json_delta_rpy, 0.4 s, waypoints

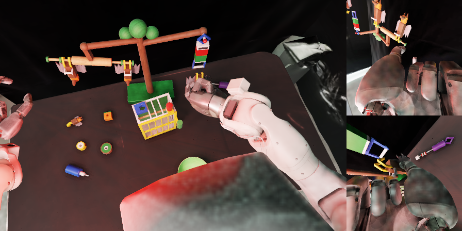R 507 -141 198, 93 -17 -33, -18 -98 -1, 21, tips -42 -82 196, -39 -110 196, -23 -78 100, -3 -80 92, 15 -86 82. L 543 345 322, 74 -55 -38, 66 54 51, 42, tips -46 76 196, -45 127 198, -19 78 98, 0 79 93, 19 85 82. Camera 190 34 806, 35 -10 -93, -27 -96 0

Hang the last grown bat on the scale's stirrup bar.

{"right": {"position": {"x": 18.8, "y": -3.3, "z": 1.7}, "rotation": {"roll": 2.0, "pitch": -0.8, "yaw": 2.9}, "grip": 0.00, "thumb": {"thumb_x": 0.0, "thumb_y": 0.1, "thumb_z": 0.1}, "index": {"index_x": 0.0, "index_y": 0.1, "index_z": 0.0}}, "left": {"position": {"x": 0.0, "y": 0.1, "z": 0.0}, "rotation": {"roll": -0.1, "pitch": 0.0, "yaw": 0.0}, "grip": 0.45, "thumb": {"thumb_x": 0.3, "thumb_y": 0.5, "thumb_z": -0.1}, "index": {"index_x": 0.1, "index_y": -0.3, "index_z": -0.1}}}
